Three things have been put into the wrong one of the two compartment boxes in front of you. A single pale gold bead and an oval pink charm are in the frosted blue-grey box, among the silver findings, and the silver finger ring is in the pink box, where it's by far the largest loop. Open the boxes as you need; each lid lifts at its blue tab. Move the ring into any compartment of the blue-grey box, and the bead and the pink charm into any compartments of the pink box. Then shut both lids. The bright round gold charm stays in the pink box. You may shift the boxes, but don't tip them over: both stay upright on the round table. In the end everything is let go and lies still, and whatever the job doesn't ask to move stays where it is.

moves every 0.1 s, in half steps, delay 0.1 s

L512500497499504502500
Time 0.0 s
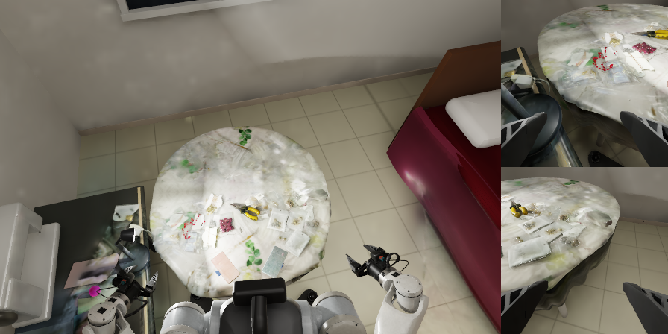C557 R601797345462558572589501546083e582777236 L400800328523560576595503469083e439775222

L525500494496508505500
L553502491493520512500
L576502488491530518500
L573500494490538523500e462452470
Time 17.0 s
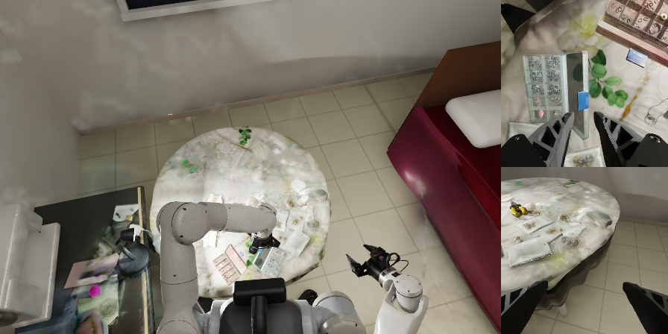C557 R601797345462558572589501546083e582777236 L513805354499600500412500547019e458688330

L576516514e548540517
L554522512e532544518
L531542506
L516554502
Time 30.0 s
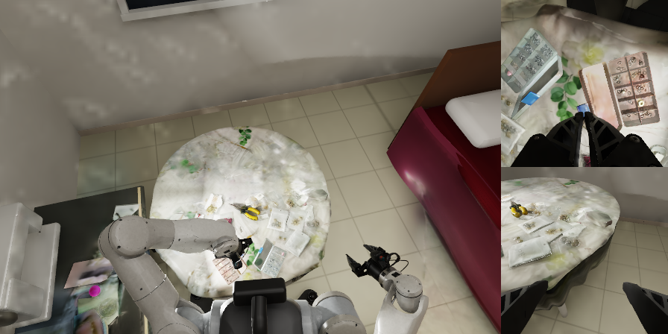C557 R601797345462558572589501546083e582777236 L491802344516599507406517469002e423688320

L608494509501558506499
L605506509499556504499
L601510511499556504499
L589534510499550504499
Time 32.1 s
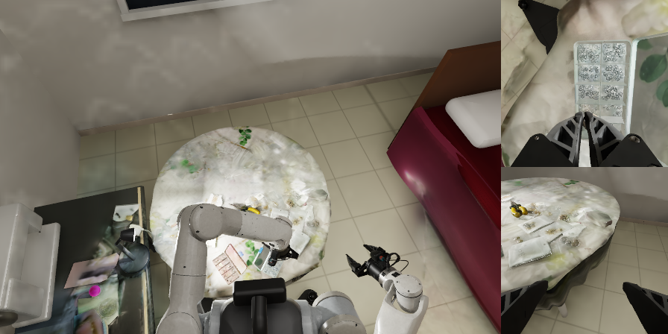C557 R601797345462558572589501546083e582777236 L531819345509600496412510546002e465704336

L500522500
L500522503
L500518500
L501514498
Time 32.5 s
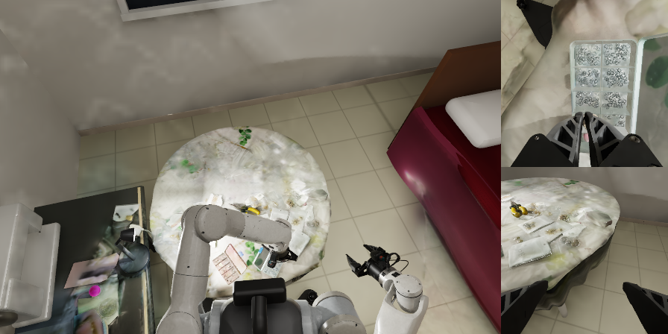C557 R601797345462558572589501546083e582777236 L531824345509600496412510546002e468705336

L503510500500500500514
L501506498500500500507e512494497
Le511490496
hold
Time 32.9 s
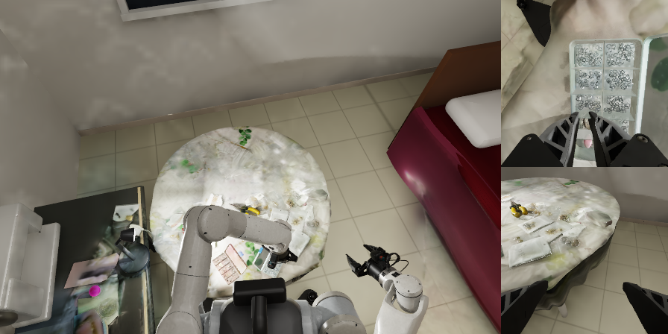C557 R601797345462558572589501546083e582777236 L531826345509600495412510546009e469706336

hold
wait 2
L500488500
L499474502
L499460504500500500516
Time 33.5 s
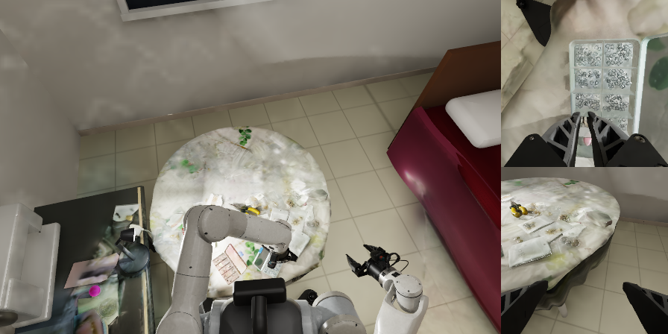C557 R601797345462558572589501546083e582777236 L531824345509600496412510546007e469704336

L499454507502500501516
L509470525505500507500
L515490540506500512493
L519500541507500511492
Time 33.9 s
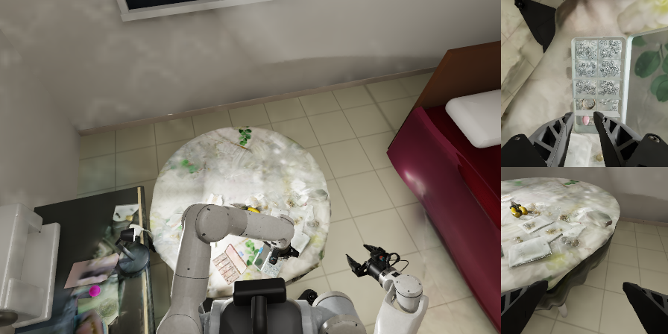C557 R601797345462558572589501546083e582777236 L531817347506600497412507546022e469700335

L515502535507500508495
L506502518e508516503
L502500507e496512505
hold
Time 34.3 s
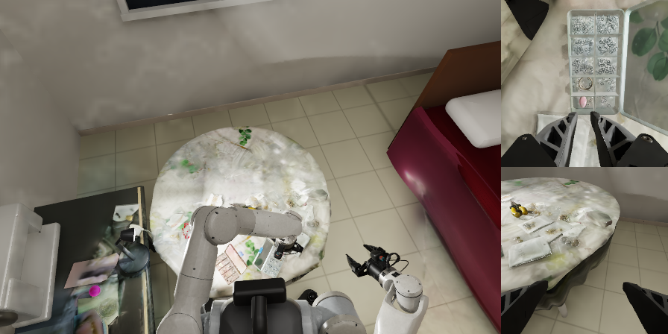C557 R601797345462558572589501546083e582777236 L534818353500600501412499547015e475703334

hold
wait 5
L498510493
L496520486
L494524488
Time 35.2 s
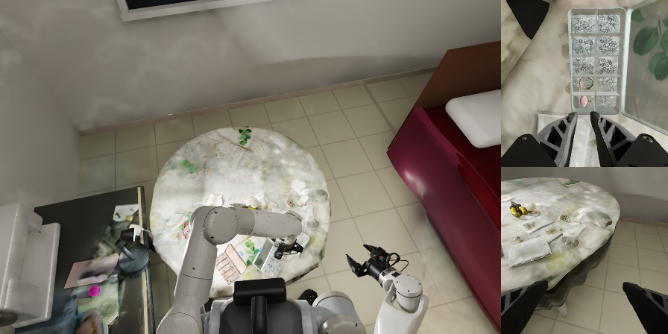C557 R601797345462558572589501546083e582777236 L534819353500600501411500546015e474704335

L497524495
L500522497
L500520500
L500516500
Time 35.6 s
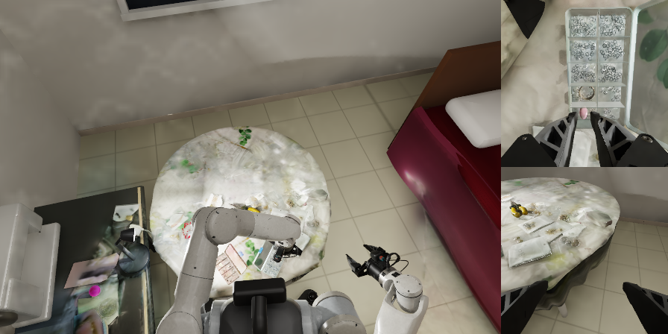C557 R601797345462558572589501546083e582777236 L533823352500600501412500547015e475706335

L500512500
L501506498
hold
hold
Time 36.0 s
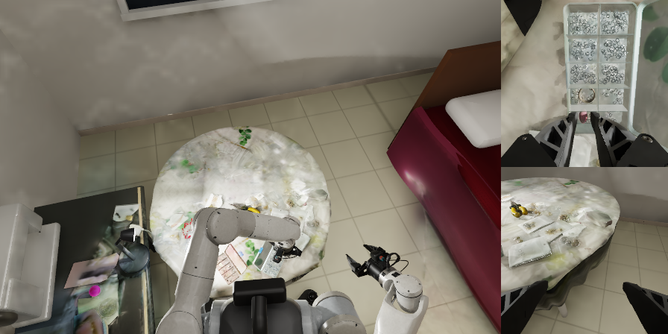C557 R601797345462558572589501546083e582777236 L533825351500600501412500547015e475708335

hold
L500504500
L500508500
L500508500
L500508500
L500508500
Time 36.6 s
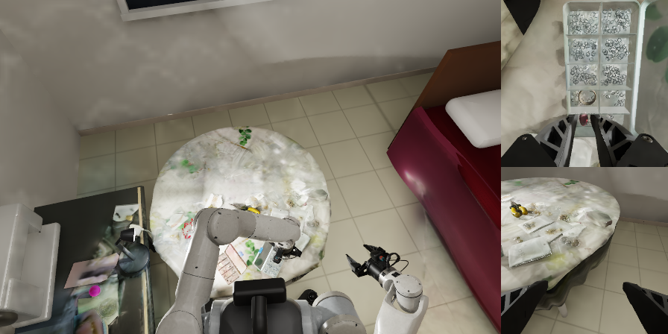C557 R601797345462558572589501546083e582777236 L533826351500600501412500547015e476708335

L500508500
L500500500
hold
L500498500
hold
L500500500500500500493
L498500499500500500493
L498498499
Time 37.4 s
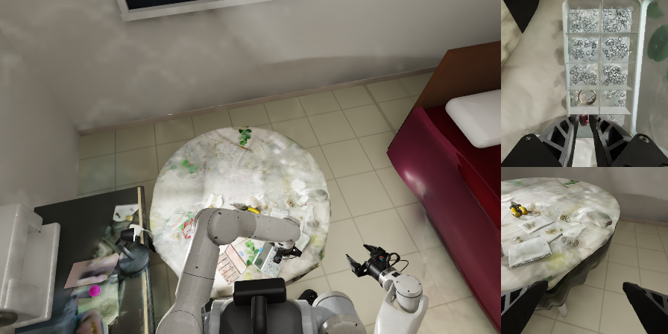C557 R601797345462558572589501546083e582777236 L533826351500600501411500547011e476709336

hold
L500500500
hold
L500488500
L500476500
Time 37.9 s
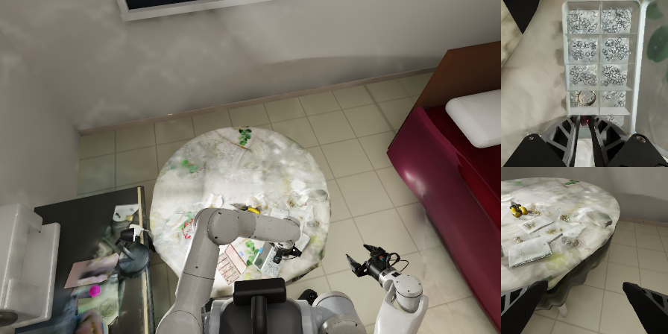C557 R601797345462558572589501546083e582777236 L533826351500600501412500547008e476709335

L500460500
L497454498
L484446495500492500500
L472444490500482500500
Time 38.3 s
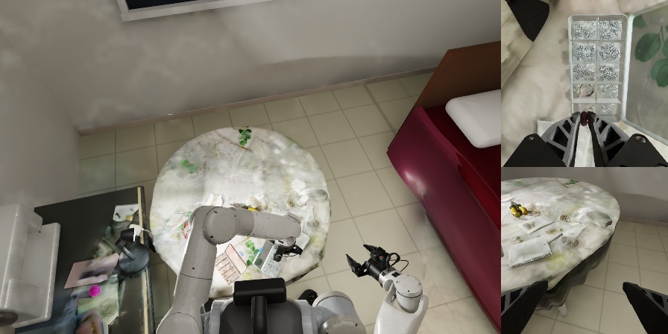C557 R601797345462558572589501546083e582777236 L533819351500600501411500546008e474704335

L453436486500472500500e437454493
L439432477500466500500e423450488
L426450472500458500500
L416472467499454502500
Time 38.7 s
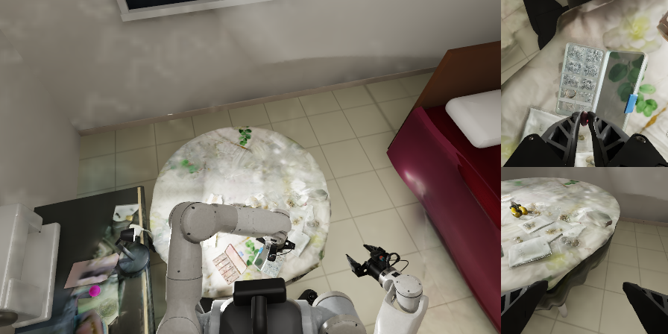C557 R601797345462558572589501546083e582777236 L522805348501600501403501523008e460693332

L399490463499446502500
L393498461499442502500
L395504458499444502500
L402506463499446502500e409504474
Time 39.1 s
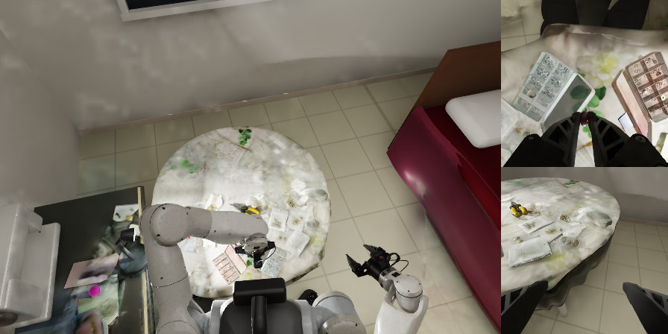C557 R601797345462558572589501546083e582777236 L502802342500600501402500481008e443687328

L416524467499454502500e421520483
L430542470497460500500
L443558472497468500500
L453568478497474500500
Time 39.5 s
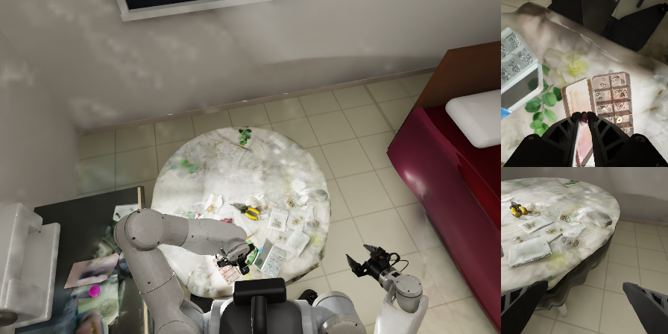C557 R601797345462558572589501546083e582777236 L486808337500600501413500450008e429690324

L470552484497484500500
L480534489500490500500
L492516497
L497506495
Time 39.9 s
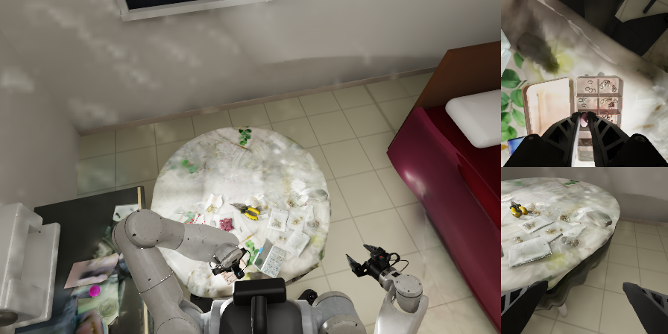C557 R601797345462558572589501546083e582777236 L480817334500600501420500441008e425696326

hold
hold
L501508496
L503518492500498500500
L502524494
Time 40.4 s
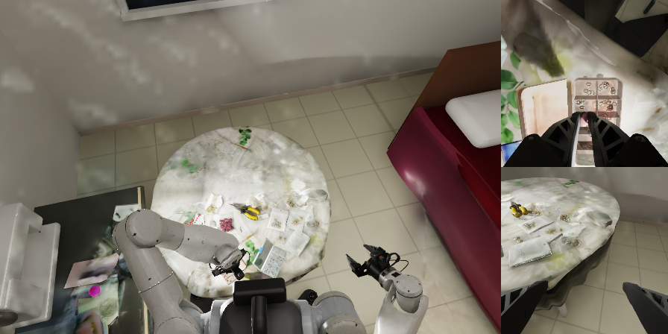C557 R601797345462558572589501546083e582777236 L480818334500600501420500440008e426697326

L500526497
L499524502
L499524502
L499518502
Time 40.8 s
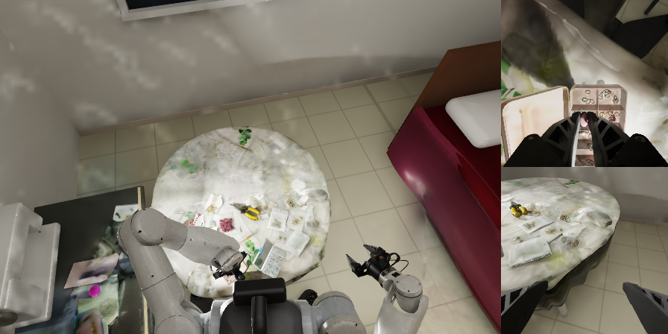C557 R601797345462558572589501546083e582777236 L480823333500600500420500440008e427700329

L497514500
L499510502499500502506
L499506502499500502506
hold
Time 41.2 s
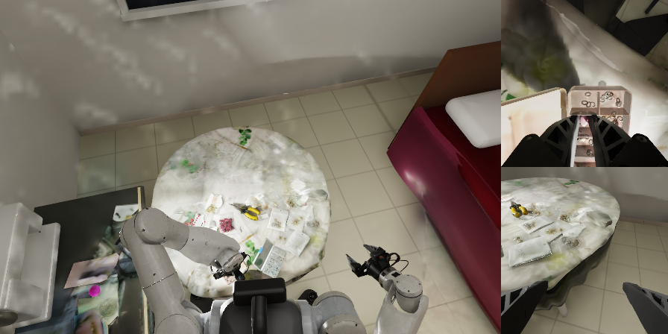C557 R601797345462558572589501546083e582777236 L480826333499600500420500440011e428702330

hold
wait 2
L500490500
L500478500
L502462501
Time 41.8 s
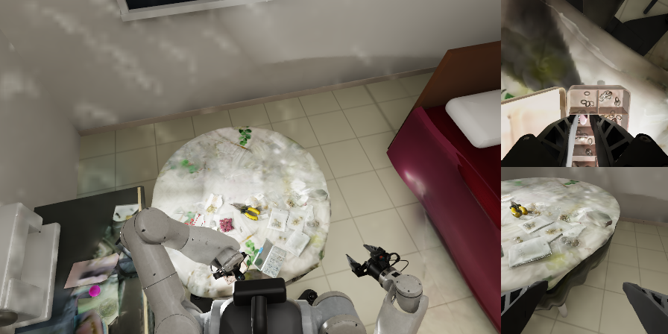C557 R601797345462558572589501546083e582777236 L480825333499600500420499440013e428701329

L502452501
L503440510
L502434517
L510442529501500498533
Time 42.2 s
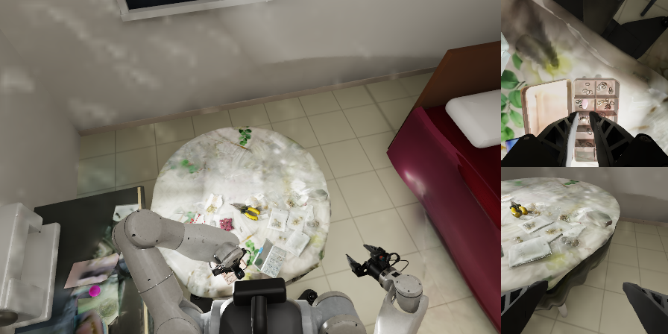C557 R601797345462558572589501546083e582777236 L480814334499600499420499439013e426695325

L515452535501500498533
L528472548503500500520
L538488555
L530496542e521516519
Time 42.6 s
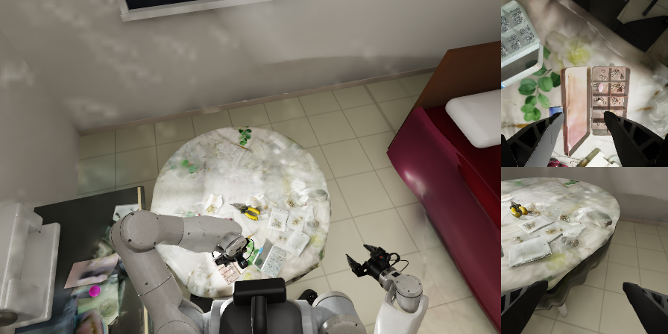C557 R601797345462558572589501546083e582777236 L484806342499600500420499440046e426690324

L522498530e510514513
L512500514
L503500505
hold
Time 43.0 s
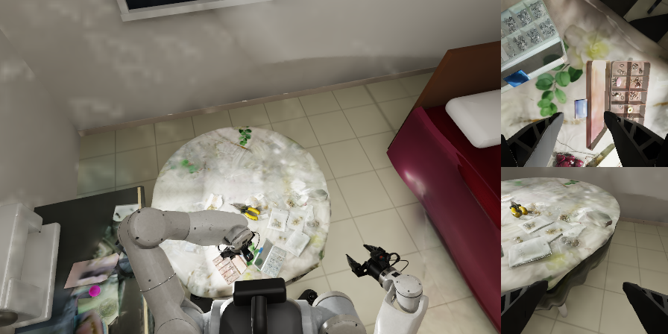C557 R601797345462558572589501546083e582777236 L488806347499600500420500440046e429692326

hold
L498512499
L497524495
L494536495
L492544494
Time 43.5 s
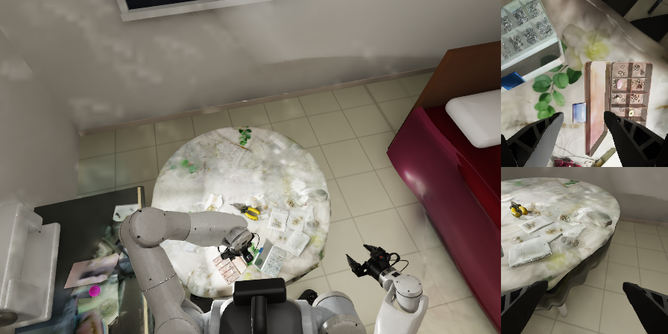C557 R601797345462558572589501546083e582777236 L488809346500600500420500440046e429694327

L486522489
L481498485
L475482483
L467480477
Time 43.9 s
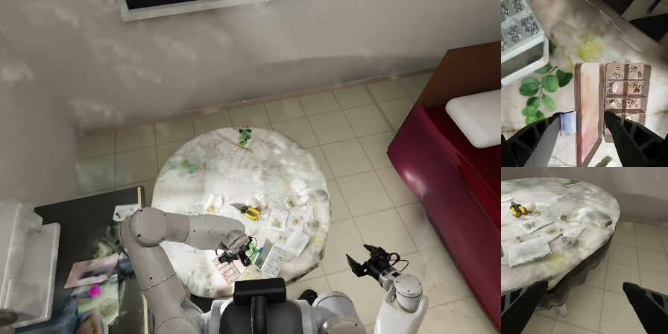C557 R601797345462558572589501546083e582777236 L485812344500600500420500440046e428695327

L466484473
L464490469
L464496469
L462498470
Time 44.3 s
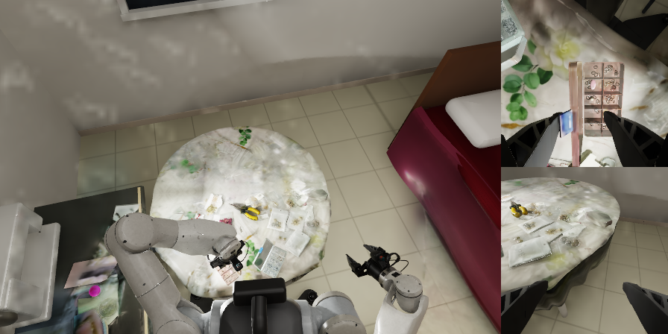C557 R601797345462558572589501546083e582777236 L478810339499600500420500439046e421692321

L464504471e461504475
L465508470e463508476
L466522468
L470532474
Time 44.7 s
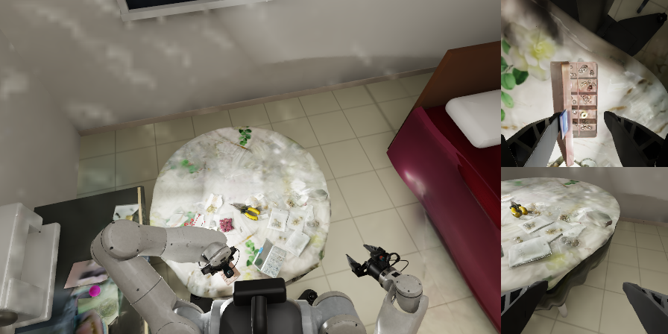C557 R601797345462558572589501546083e582777236 L471810334499600500420500440046e415693317

L476536479
L481536482
L487530487
L493526492
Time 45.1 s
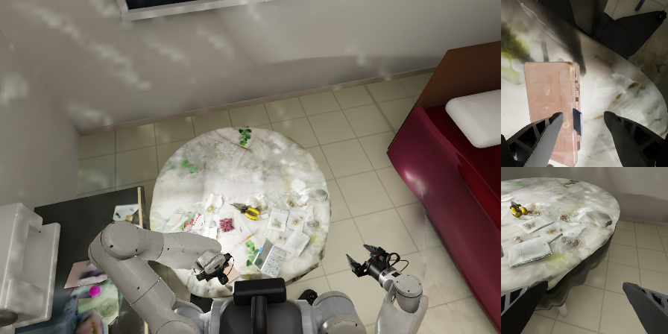C557 R601797345462558572589501546083e582777236 L465818329499600500420500440046e413696317

L497520498
L497516500
L499508502
hold
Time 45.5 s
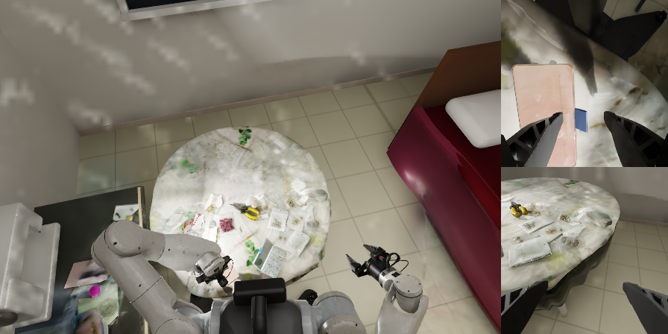C557 R601797345462558572589501546083e582777236 L465822329500600500420500440046e413698318

hold
hold
L499488502
L499476502
L508462503500506500500
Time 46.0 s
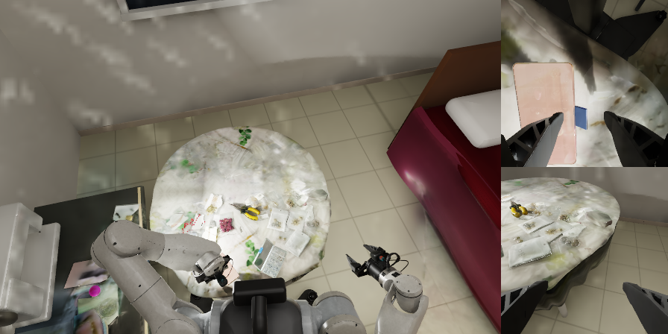C557 R601797345462558572589501546083e582777236 L465821329499600500420499440046e413698318

L516454505500510500500
L536456516501524498500
L551462523501536498500
L571460536503548500500
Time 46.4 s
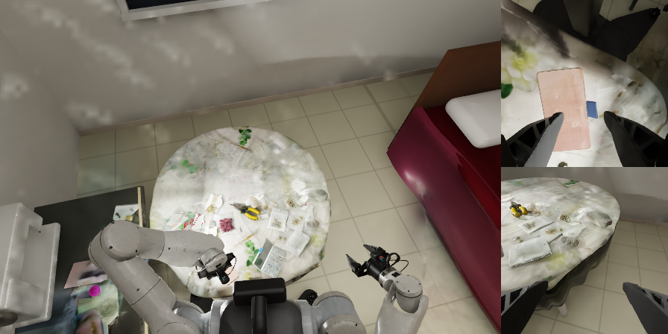C557 R601797345462558572589501546083e582777236 L468813330500600499415499447046e414693316

L586456543503558500500
L595464547503564500500e565494537
L597474551503564500500e567506541
L600490548501564498500
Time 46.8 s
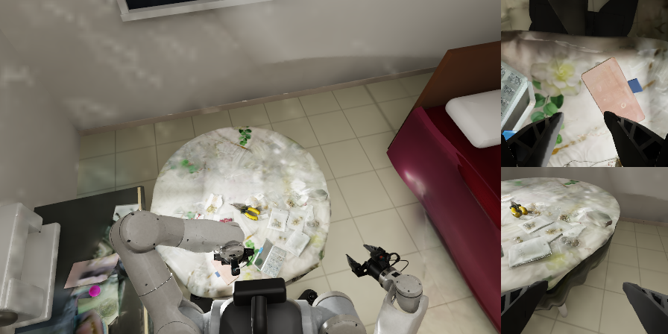C557 R601797345462558572589501546083e582777236 L488804338499600500400499492046e429689324

L600500548501564498500
L586504540500554500500
L571504536501544498500
L549502526501528498500
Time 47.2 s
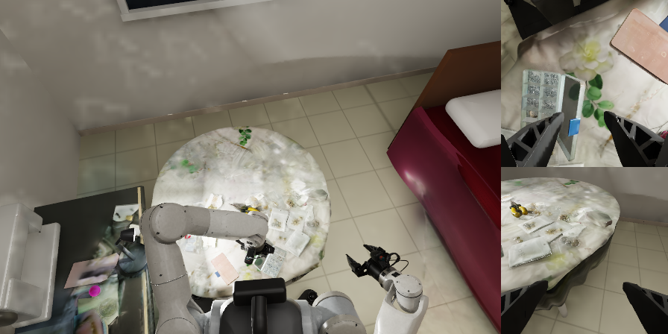C557 R601797345462558572589501546083e582777236 L506804346499600500407499536046e443692331

L530500516500516500500
L514500508500508500500
L506500502e496508502
hold
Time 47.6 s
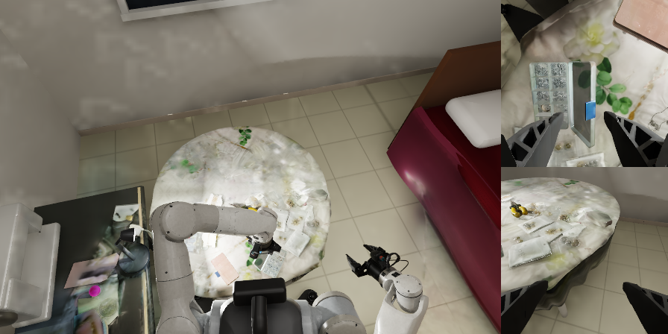C557 R601797345462558572589501546083e582777236 L511805349499600500411499546046e448694333

hold
hold
hold
L500512500
L502524501
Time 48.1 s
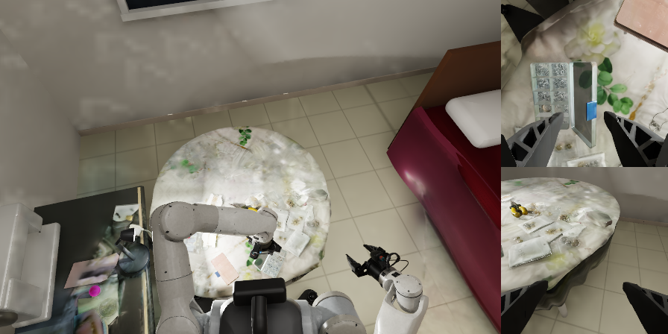C557 R601797345462558572589501546083e582777236 L512805349500600500411500546046e448696333

L501542498
L503554500500502500500
L505540497
L507522495
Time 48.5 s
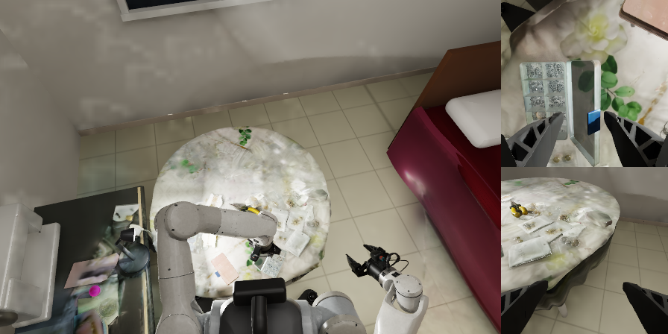C557 R601797345462558572589501546083e582777236 L512813349500600500412500547046e450700335

L516496492
L524478486e525476494
L535474485e532474492
L538480481
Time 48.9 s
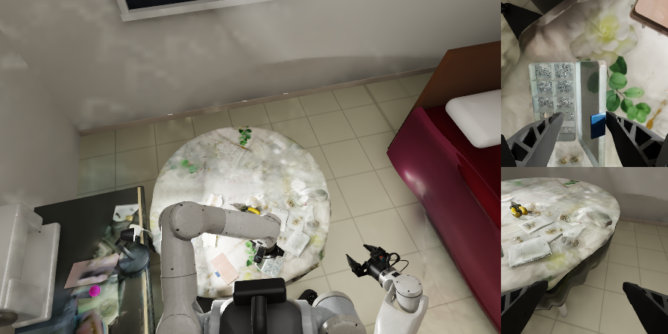C557 R601797345462558572589501546083e582777236 L516812347500600500412500547046e454699335

L539488480
L541494481
L542502480
L542508480
